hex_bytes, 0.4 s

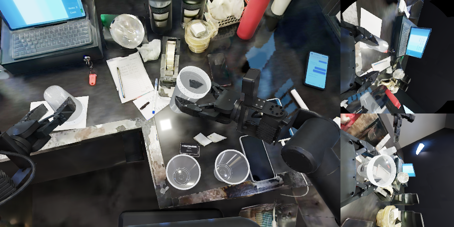R 39 582 305, -83 26 49, 55 27 79, 77. L -294 555 252, 18 49 85, 92 -39 3, 91. Camera 747, 0 93 37, 100 0 0

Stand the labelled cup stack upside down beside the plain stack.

A3072F90570BB06CB76BF746AC37BC4DB7F9311265
